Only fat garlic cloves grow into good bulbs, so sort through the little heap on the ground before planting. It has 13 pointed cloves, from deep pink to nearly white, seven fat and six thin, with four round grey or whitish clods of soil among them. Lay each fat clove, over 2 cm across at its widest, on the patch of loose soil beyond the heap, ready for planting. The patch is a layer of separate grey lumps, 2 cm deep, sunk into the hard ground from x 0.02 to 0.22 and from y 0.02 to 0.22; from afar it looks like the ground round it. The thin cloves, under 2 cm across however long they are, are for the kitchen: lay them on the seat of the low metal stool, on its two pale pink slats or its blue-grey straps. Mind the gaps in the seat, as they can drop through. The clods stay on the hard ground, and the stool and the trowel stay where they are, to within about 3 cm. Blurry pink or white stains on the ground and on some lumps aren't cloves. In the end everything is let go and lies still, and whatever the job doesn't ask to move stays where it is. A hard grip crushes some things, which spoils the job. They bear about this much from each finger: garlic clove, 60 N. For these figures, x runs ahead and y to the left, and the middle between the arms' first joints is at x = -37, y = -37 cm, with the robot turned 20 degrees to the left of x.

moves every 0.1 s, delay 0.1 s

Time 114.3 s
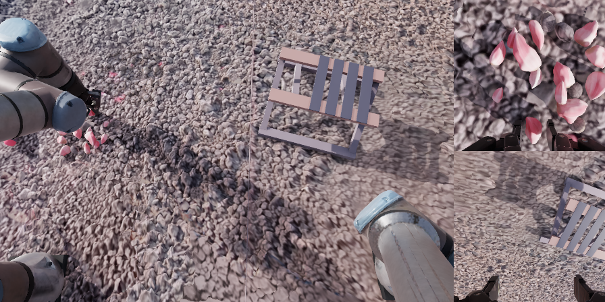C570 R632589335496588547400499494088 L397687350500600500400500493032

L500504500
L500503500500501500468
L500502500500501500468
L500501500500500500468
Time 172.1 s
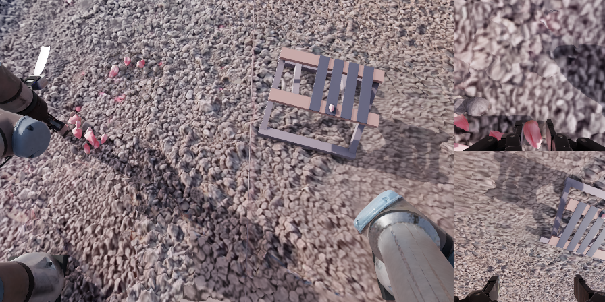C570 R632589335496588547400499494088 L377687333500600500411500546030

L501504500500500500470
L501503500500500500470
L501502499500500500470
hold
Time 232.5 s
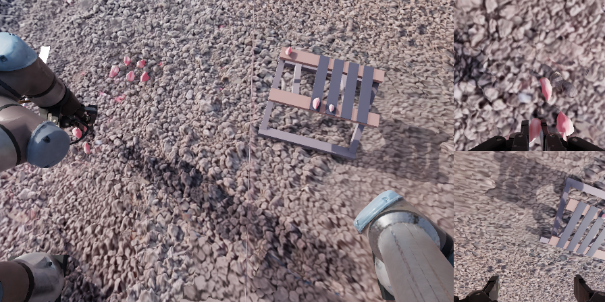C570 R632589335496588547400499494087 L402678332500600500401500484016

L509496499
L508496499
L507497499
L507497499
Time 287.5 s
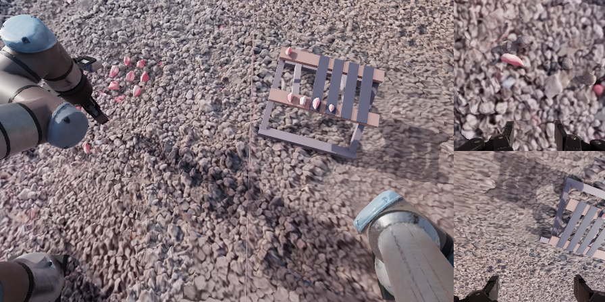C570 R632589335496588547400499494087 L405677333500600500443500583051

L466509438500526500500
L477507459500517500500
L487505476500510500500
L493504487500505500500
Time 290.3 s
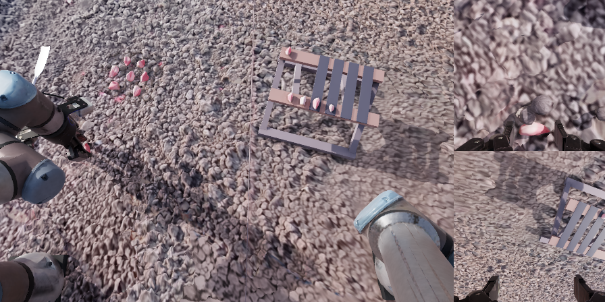C570 R632589335496588547400499494087 L398688320500600500460500592051

L500501500500500500460
hold
L500500501500500500460
L500500501500500500464
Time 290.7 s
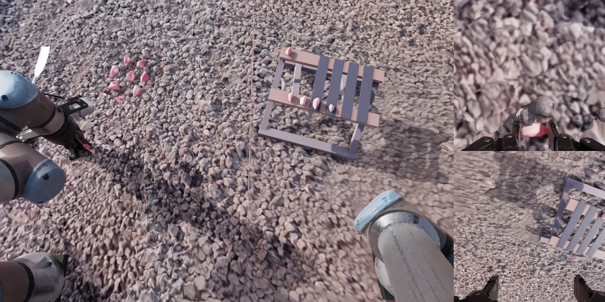C570 R632589335496588547400499494087 L398689320500600500460500592036

L500500500500500500464
L500500500500500500464
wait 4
L502499502
L504499504
L505498506
L507497507
L507494508
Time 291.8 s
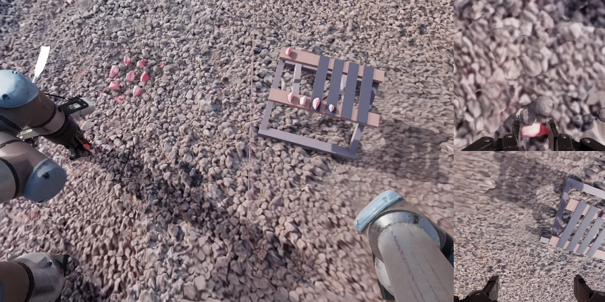C570 R632589335496588547400499494087 L399689320500600499460501592035

L500500500
L500500500500500500468
L499501500500500500469
L499500499500500500469
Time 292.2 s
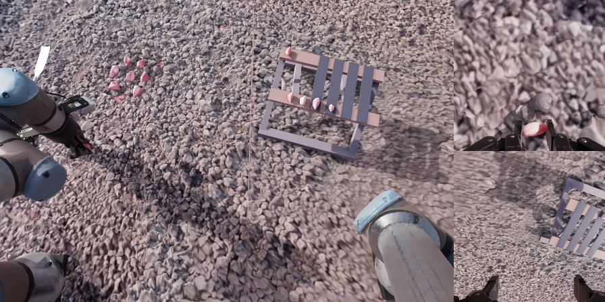C570 R632589335496588547400499494087 L399688320500600499460501592031

L499499498500500500470
L499498498
L499498498
L499498498
L499498498
L501498500
L502498502
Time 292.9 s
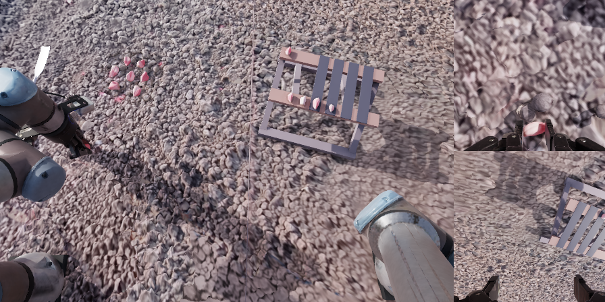C570 R632589335496588547400499494087 L399687320500600499460501592028

L504497504
L506497506
L507494507
L507493507
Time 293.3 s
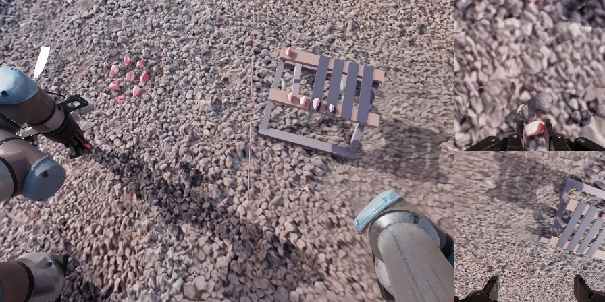C570 R632589335496588547400499494087 L399687320500600499460501592026

L505489506
L503484504
L504479506
L503478504
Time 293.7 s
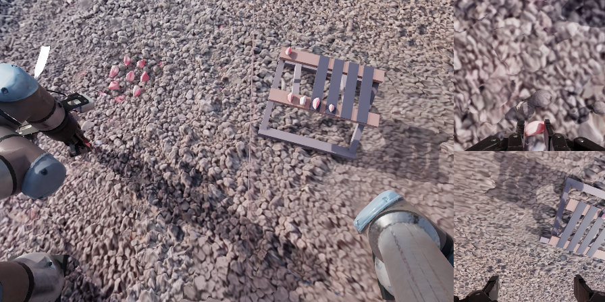C570 R632589335496588547400499494087 L400685321500600499460501592026

L501478503
L501479502
L500483502
L500488502
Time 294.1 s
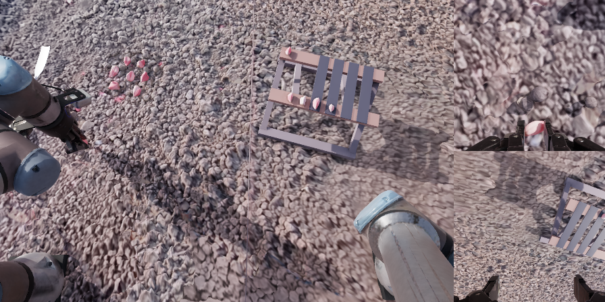C570 R632589335496588547400499494087 L400680321500600499460501592025

L500493502
L501496502
L501498502
L501498501
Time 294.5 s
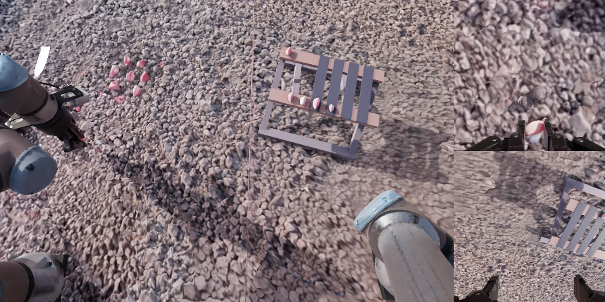C570 R632589335496588547400499494087 L400678321500600499460501592025

hold
hold
hold
hold
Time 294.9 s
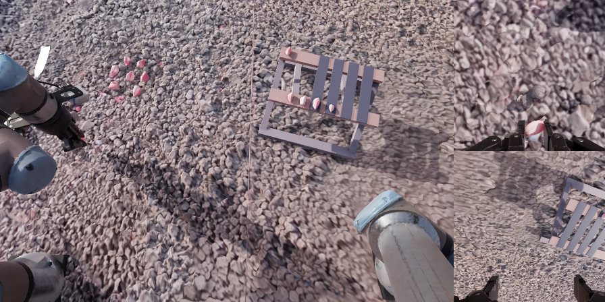C570 R632589335496588547400499494087 L400678321500600499460501592024

hold
L505499505501501501490
L520494518503505501490
L544486536506510502490
L574476556509516503490
L608467571512522504490
L593473559510519503490
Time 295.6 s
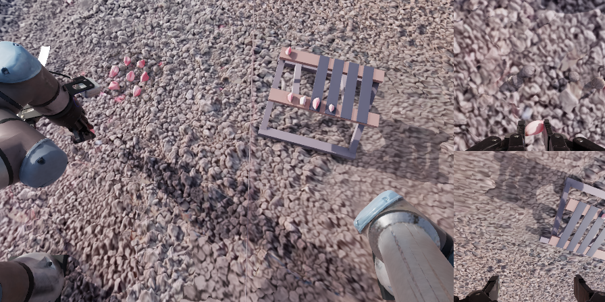C570 R632589335496588547400499494087 L416672334498600507471493595024

L619468562513522503490
L591477543509517502490
L622471546512521503490
L595478533509516502490
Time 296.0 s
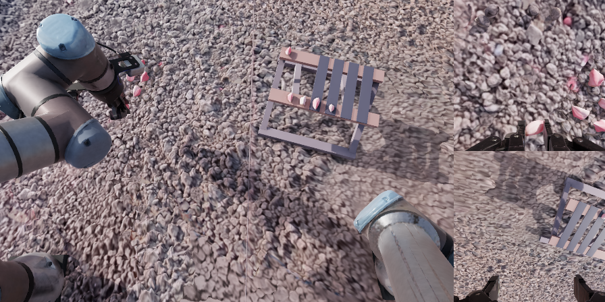C570 R632589335496588547400499494087 L437666346498599515485485598024

L630472533512521502490
L602479523510516501490
L635474519512521501490
L605481512510516501490
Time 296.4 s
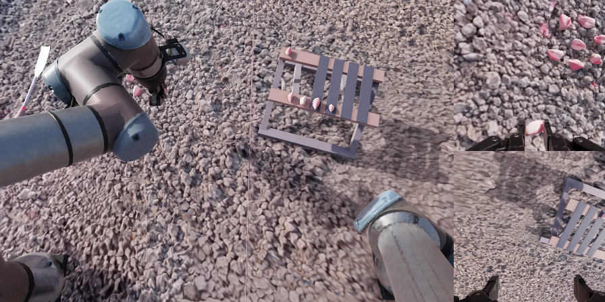C570 R632589335496588547400499494087 L465660354499597524500476597024

L635476504512520501490
L604483500509515501490
L628479491511519500490
L641478481512520500490
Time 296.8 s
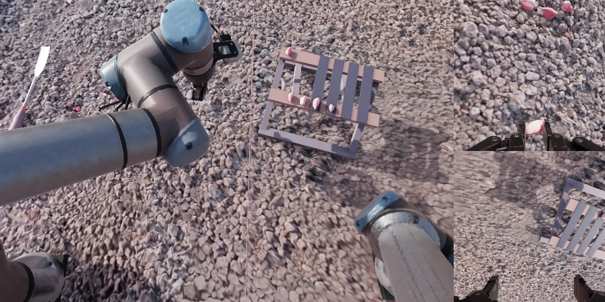C570 R632589335496588547400499494087 L494655356503594533515467593023

L614482482510516500490
L616483475510516500490
L603485472509515499490
L584489475507512499490
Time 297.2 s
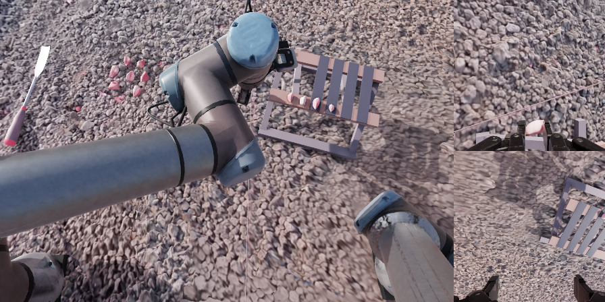C570 R632589335496588547400499494087 L523650351509591540528459587023

L559493481505509500490
L536497487503505500490
L518499493502503500490
L509501496
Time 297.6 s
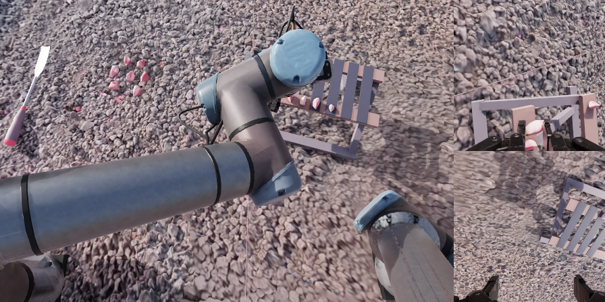C570 R632589335496588547400499494087 L537648347512589544533455583023

L504501498
L502501499
hold
hold
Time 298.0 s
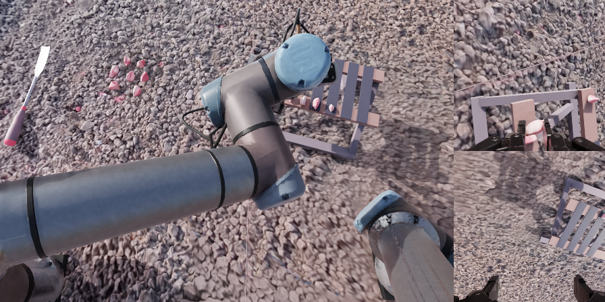C570 R632589335496588547400499494087 L538648347512589544534454582023

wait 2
L499506501
L499511501
L499515501
L499519500
L499517500
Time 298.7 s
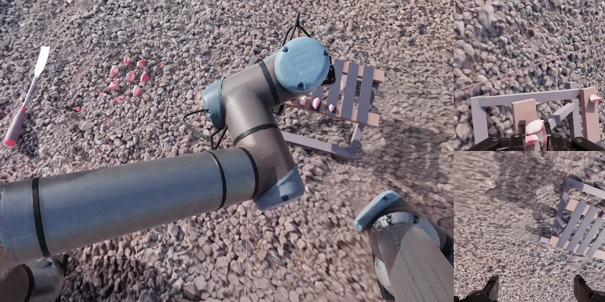C570 R632589335496588547400499494087 L539650347513589544534454582023

L499515500
L499511500
L498508500
L498505500499500500514
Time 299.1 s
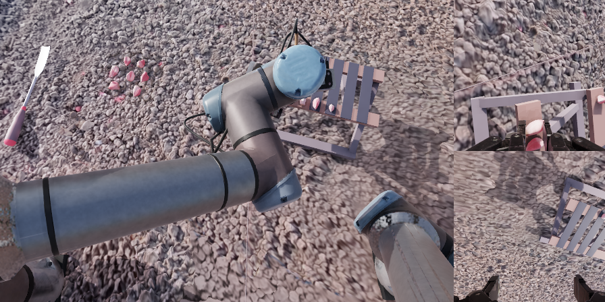C570 R632589335496588547400499494087 L539653347513589544534454582023

L498503500499500500514
L498500500499500500514
L498497499500499501514
L498492498500499501513
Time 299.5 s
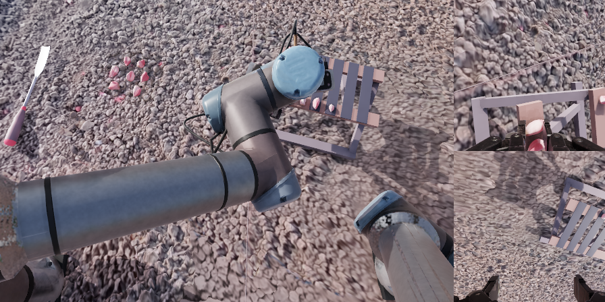C570 R632589335496588547400499494087 L538654347512589544534455583037

L498486497
L499480497
L500476496
L500474496500500499540
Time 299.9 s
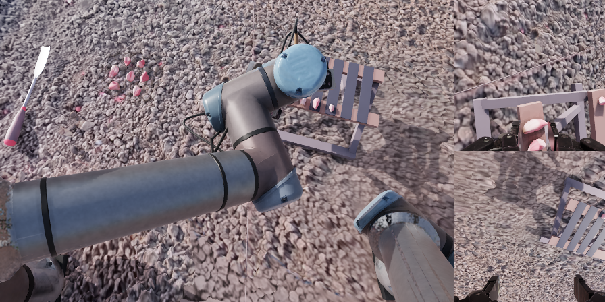C570 R632589335496588547400499494087 L538651346511589544534455583037

L500473496500500499540
L499473496500500499540
L499473496500500499540
L499473495500500499540
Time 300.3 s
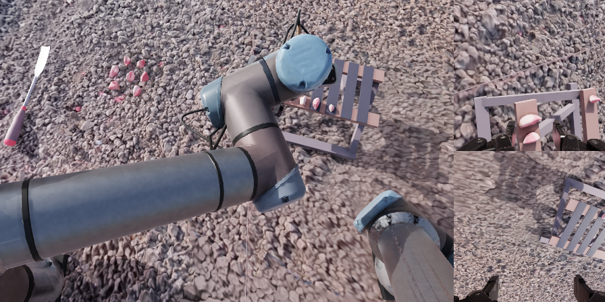C570 R632589335496588547400499494087 L538646345512589544534455583063

L499473495500500500525
L499473495500500500511
L499473495500500500511
L500479496500500499505
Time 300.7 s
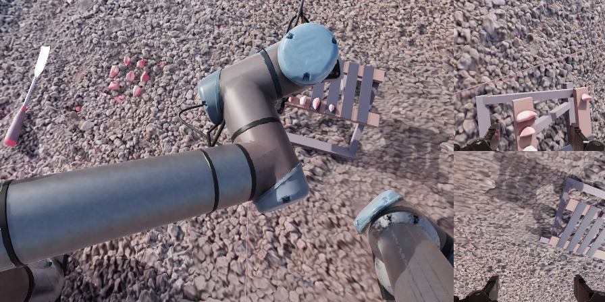C570 R632589335496588547400499494087 L537640344512589543534455583087

L500484498
L500490499
L500493499
L500495499
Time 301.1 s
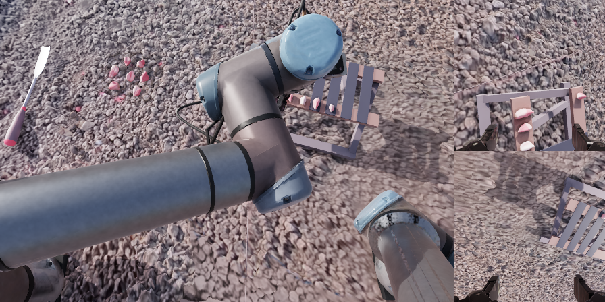C570 R632589335496588547400499494087 L537637344512589543534455583087

L500496499
L500496499
L500498499
L500499500
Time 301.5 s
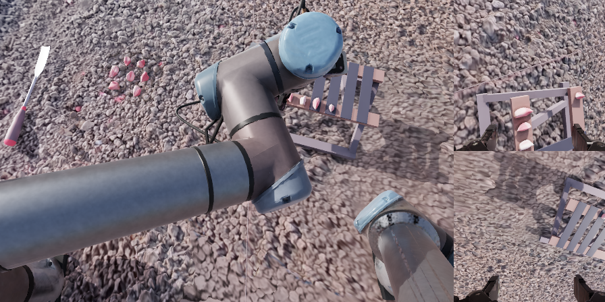C570 R632589335496588547400499494087 L537636344512589543534455583087

hold
hold
hold
hold
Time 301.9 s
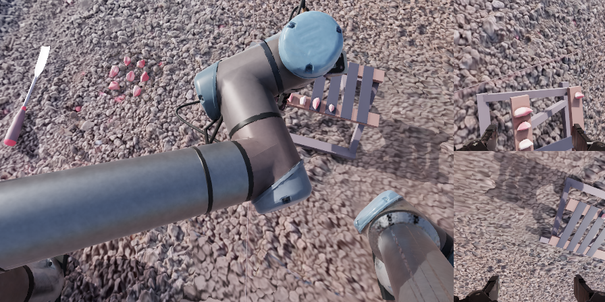C570 R632589335496588547400499494087 L537636343513589543534455583087

hold
hold
hold
hold
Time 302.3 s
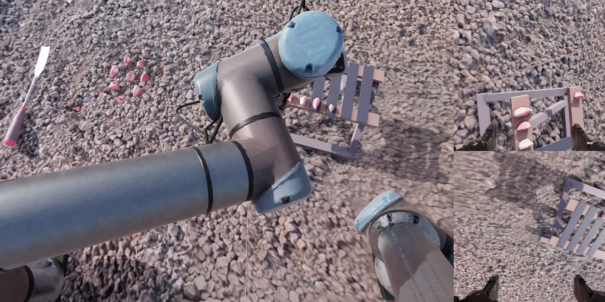C570 R632589335496588547400499494087 L537636343513589543534455583087

hold
hold
hold
hold
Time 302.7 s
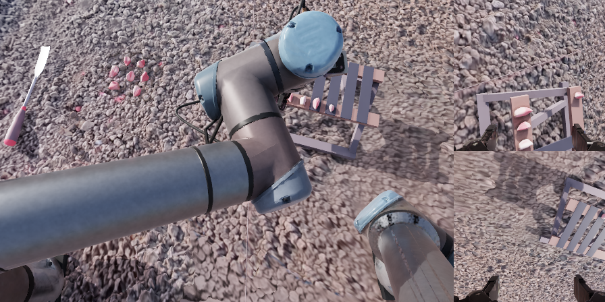C570 R632589335496588547400499494087 L537636344513589543534455583087

done
